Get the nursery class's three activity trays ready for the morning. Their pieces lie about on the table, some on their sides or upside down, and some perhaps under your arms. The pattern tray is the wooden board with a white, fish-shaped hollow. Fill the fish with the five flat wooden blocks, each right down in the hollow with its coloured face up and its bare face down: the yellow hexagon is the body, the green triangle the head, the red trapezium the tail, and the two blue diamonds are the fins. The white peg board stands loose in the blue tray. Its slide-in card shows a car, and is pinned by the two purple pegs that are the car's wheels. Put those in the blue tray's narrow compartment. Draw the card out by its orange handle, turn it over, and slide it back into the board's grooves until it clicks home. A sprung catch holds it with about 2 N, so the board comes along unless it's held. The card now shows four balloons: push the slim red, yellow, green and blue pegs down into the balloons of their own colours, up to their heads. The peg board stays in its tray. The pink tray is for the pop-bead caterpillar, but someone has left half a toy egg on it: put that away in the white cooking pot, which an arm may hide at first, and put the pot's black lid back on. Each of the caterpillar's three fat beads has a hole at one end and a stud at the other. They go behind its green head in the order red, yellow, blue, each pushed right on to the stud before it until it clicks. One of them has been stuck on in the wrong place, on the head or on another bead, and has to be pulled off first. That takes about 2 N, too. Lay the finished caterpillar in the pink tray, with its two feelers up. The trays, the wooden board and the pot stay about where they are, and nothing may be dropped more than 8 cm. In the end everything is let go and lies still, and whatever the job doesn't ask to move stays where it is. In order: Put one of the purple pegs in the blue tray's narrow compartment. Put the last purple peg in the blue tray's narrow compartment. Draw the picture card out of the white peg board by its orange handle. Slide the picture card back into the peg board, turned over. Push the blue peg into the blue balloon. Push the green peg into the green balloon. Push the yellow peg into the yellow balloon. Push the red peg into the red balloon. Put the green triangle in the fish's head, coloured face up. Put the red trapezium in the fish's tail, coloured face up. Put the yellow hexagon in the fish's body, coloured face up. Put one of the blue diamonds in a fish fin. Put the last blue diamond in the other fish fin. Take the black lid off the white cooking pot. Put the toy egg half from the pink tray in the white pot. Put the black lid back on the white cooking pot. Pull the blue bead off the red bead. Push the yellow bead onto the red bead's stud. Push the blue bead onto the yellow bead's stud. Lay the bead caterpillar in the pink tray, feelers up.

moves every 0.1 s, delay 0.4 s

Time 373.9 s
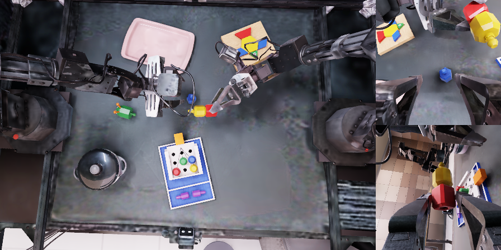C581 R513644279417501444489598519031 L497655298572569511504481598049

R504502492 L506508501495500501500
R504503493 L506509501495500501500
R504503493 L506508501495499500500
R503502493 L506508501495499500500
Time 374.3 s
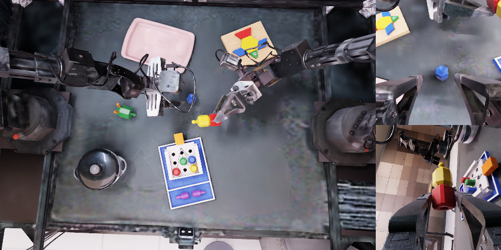C581 R515643274420501440488597519031 L497658298571570506503488599049

R502502495 L507507500495499500500
R501502497 L506507501495499500500
R501501498 L505507502496499500500
L505504502
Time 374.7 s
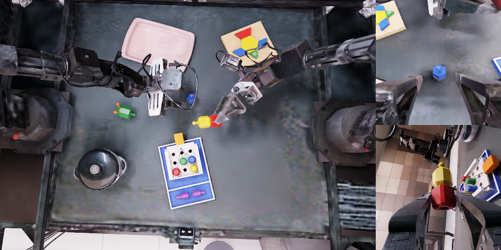C581 R516643273420501440488598518031 L498660297571571502503494600049

L504502503
L503502502
L504502502
L503502502
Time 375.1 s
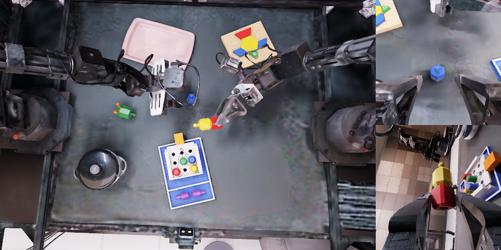C581 R516643272421501439488598518031 L499662297571571499502499600049

L502501502
L502500502
hold
hold
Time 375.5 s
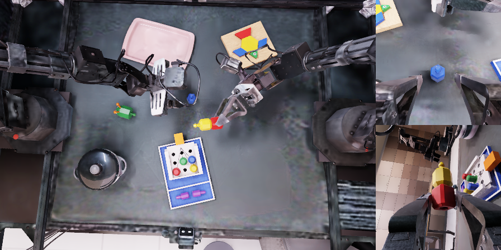C581 R516643272421501439488598518031 L499663297571571499502500600049

hold
hold
L507514498500501500500
L512528496500503501500
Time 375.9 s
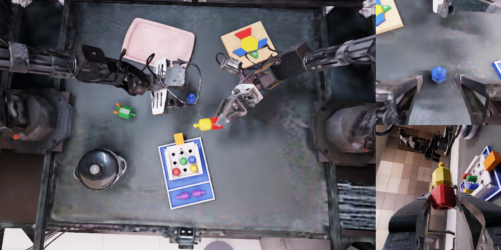C581 R516643272421501439488598518031 L499663298571571499502500600049

L510522496
L508513496
L506508495
L504505496
L502502495
L501500495
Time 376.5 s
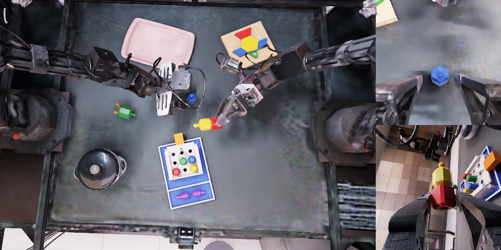C581 R516643272421501439488598518031 L502670298570571498504500600049

L501500495
L501499494
L501499494
R514501500498503497490 L501499495500501499492
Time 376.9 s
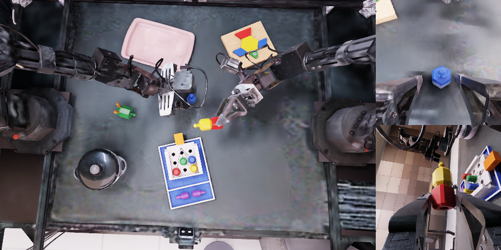C581 R516643272421501439488598518031 L503672298570571498503500600049

R529502498496505494490 L500500498500500500492
R527501499496505494490 L499500499500500500484
R525500506500506498490 L499500499500500500484
R525502508503506501490 L499500500500500500484
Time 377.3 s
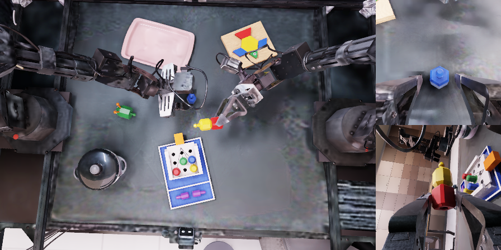C581 R517643271421502439489598517031 L503672297570571497504500600048

R514501514507503505490 L499500500500500500484
R501501518509501509490 L499500500500500500484
R492501518511499510490 L498485501499501499492
R487502519511498511490 L497471501499502498492
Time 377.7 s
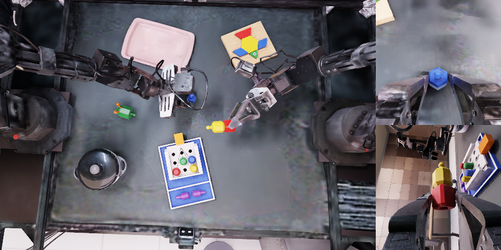C581 R526645270418504443495599515031 L504671297570571497504500600028

R485501519511497511490 L494464499499506490492
R485501519511497512490 L491467501499509484490
R485502519512498512490 L489472502498507480490
R485502519512498511490 L489473501498505478490
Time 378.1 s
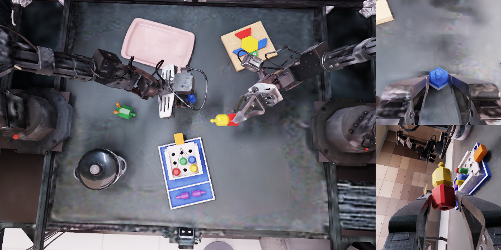C581 R527645275417503445486596526031 L503670296570571496504502600025

R485501519512498511490 L490474500501503477490
R486501519511497511490 L490475501503500477490
R486501519511497512490 L490477500507499479490
R486500520511498512490 L490478500509497480490
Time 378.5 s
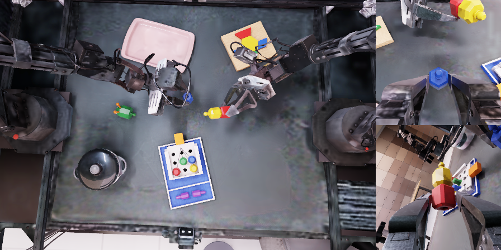C581 R522646280419500442472588538031 L501659294581557486517500599025

R486501519511498512490 L491479500511496481490
R486500519512498512490 L491480499512496482490
R487500519512498512490 L491483497514495484490
R487500519511498512490 L491486498515494486490
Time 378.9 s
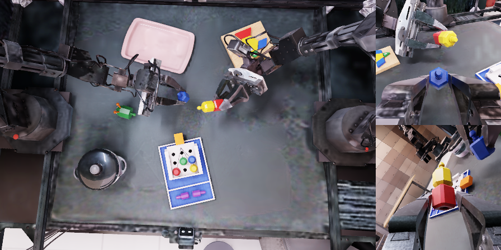C581 R517647285421497438459577548031 L497651293593534486519488597025

R487500520511498511490 L490490497516494488490
R487500520511498511490 L490488497516494489490
R487499520511499511490 L489488498516493491490
R489499518510499511490 L490490498515493492490
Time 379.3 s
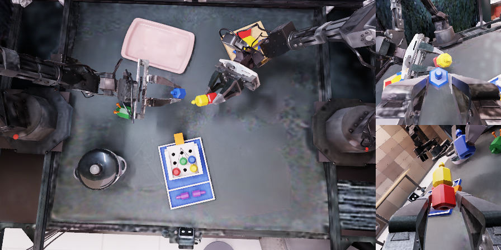C581 R513648290424495435448563557031 L495643293599514495510466594025

R492499516508499509490 L491494498511495495490
R495499515506500506490 L496502501505497498490
R496498514505500505490 L500508504
R496498513505501504490 L503510504
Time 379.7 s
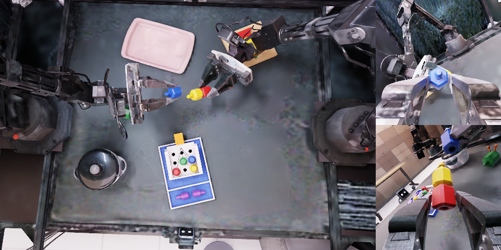C581 R509649295427494432439548562031 L492637292600498503496446584025

R497498511504500504490 L504508504
R497498511503500504490 L505506505
R497498511503501503490 L505506506
R497498511504501503490 L505506507
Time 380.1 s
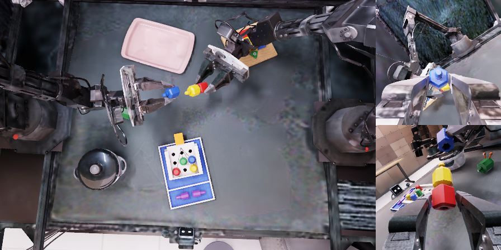C581 R507650298428493431435539565031 L491636292600494506492440580025

R498497510503501503490 L503506507
R498497509502501502490 L502504506
R499496508 L501502505
R499497507 L501503504
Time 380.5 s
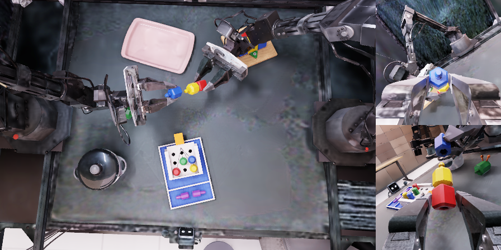C581 R506650299429493430433535566031 L493637292600495506492440580025

R499496507 L500503504
R499496507 L500503505
R500497506 L500502503
R499497503
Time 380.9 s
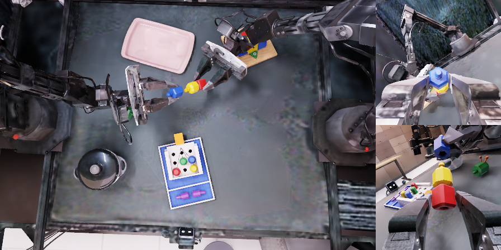C581 R506650300429493430432533566031 L493638293600495506492440580025

R499498500
hold
hold
hold
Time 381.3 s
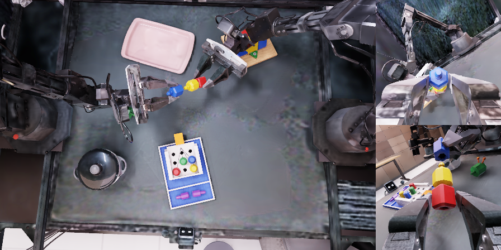C581 R506650302428493431433532567031 L493638293600495506492440580025

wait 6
L502501501
L504502501
L505503503
L506504505
L506504505
L506503505
L505501502
L503500502
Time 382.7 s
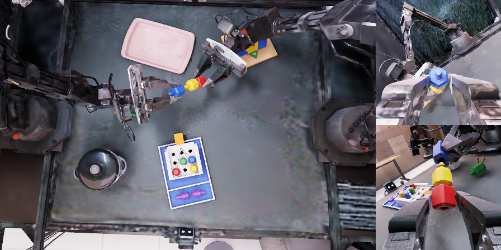C581 R506650302428493431433532567031 L495639294600495506492440580025

L504502502
L506504504
L505503504
L504503504
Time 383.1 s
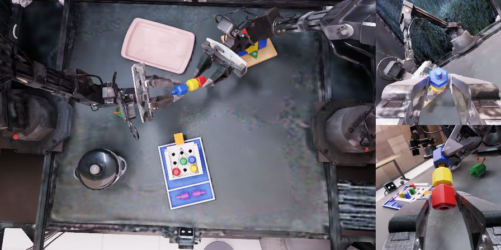C581 R506650302428493431433532567031 L496640295600495506492440580025

L505503504
L505504504
L504503503
R499499499 L503502502
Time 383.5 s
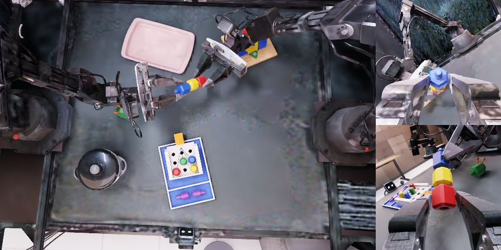C581 R506650302428493431433532567031 L498642296600495506492440580025

R498498498 L502501501
R498499498 L501502500
R498498498
R498499498 L501501501
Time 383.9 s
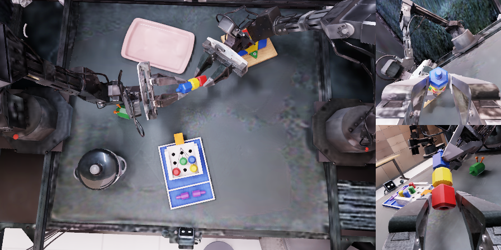C581 R506650303428494431433532567031 L499642297600494506492440580025

R498498498 L502501501
R499498498 L500501499
R498499498 L499499498
R499499498 L497498497
R498499498 L497498497
R498499498 L497499497
R499500497 L498498497
R499499498 L498499496
R499499498 L497500497
R499499498 L498499497
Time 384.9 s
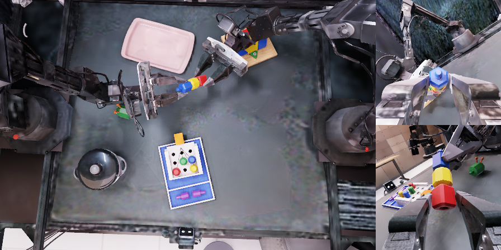C581 R506650303428494431433532567031 L499642297600494507491440580025

R499500498 L498500497
R500501498 L498499498
L499499498
hold
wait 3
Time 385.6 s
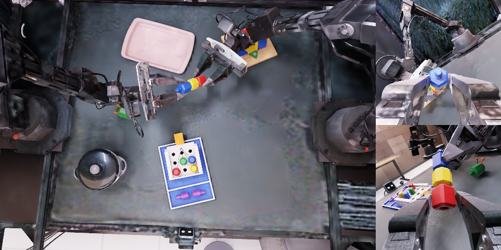C581 R506650302428493431433532567031 L499642297600495507492441580025

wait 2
R501500501500500500515
R501500500500500500515
R500500501501500500511
R501502503
R501502502
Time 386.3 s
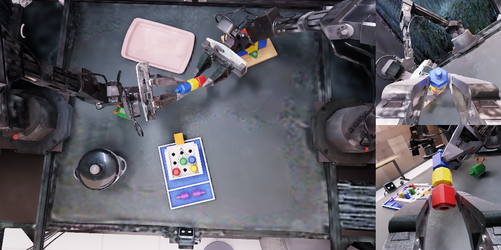C581 R506650302428493431433532567033 L499642297600495507492441580025

R501502502
R501502502
R511502513
R522503522
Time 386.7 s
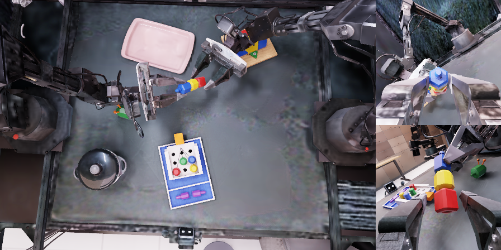C581 R506649302428493431433531567045 L499642297600495507492441580025

R523502524
R527494516498503499515 L490500511500497501490
R531487506497505498515 L480500523500493502490
R537482501495506497508 L473500533500490502490
R527487501496504498500 L480499528500492501490
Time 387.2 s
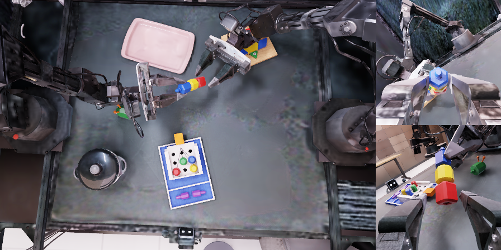C581 R510650305428494430433531567045 L499642297600495507491441580025

R521488497498502495500 L479499527499492501490
R518488491499499492500 L476500528499491501490
R519485488500498490500 L472500533500489501490
R509492491502495489500 L470500536500488501490
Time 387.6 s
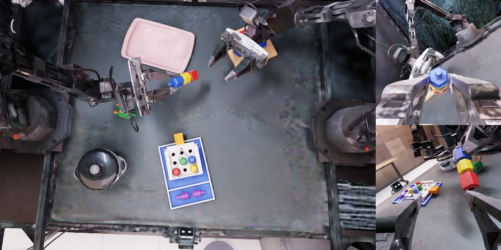C581 R520645308425493435437534570060 L493642303599497513488441580025

R499498492504493489500 L469500535499487502490
R491503492505491489500 L469500535499487501490
R486503491506490489500 L469501534500487501490
R484504492507490489500 L468502535500487501490
